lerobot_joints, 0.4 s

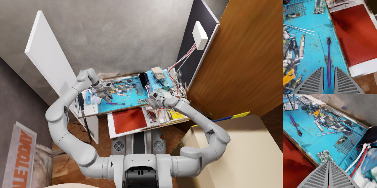R joints -50 -60 -41 -125 56 -56 6, 556 -60 111, 49 51 -71, 80 -59 13, 0. L joints 0 55 89 -83 -18 21 -78, 558 224 121, -2 -31 -95, -100 6 1, 26. Camera -106 9 1267, 53 -2 -85, -2 -100 2
{"right_j1.pos": -49.9, "right_j2.pos": -59.7, "right_j3.pos": -41.2, "right_j4.pos": -125.1, "right_j5.pos": 56.3, "right_j6.pos": -56.4, "right_j7.pos": 6.0, "right_grip.pos": 0, "left_j1.pos": 0.4, "left_j2.pos": 55.4, "left_j3.pos": 89.2, "left_j4.pos": -82.6, "left_j5.pos": -18.4, "left_j6.pos": 20.9, "left_j7.pos": -77.8, "left_grip.pos": 22}

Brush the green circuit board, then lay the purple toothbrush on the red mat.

{"right_j1.pos": -49.9, "right_j2.pos": -59.8, "right_j3.pos": -41.2, "right_j4.pos": -125.1, "right_j5.pos": 56.3, "right_j6.pos": -56.4, "right_j7.pos": 6.0, "right_grip.pos": 0, "left_j1.pos": 2.3, "left_j2.pos": 53.1, "left_j3.pos": 93.1, "left_j4.pos": -80.8, "left_j5.pos": -20.2, "left_j6.pos": 19.8, "left_j7.pos": -72.4, "left_grip.pos": 22}
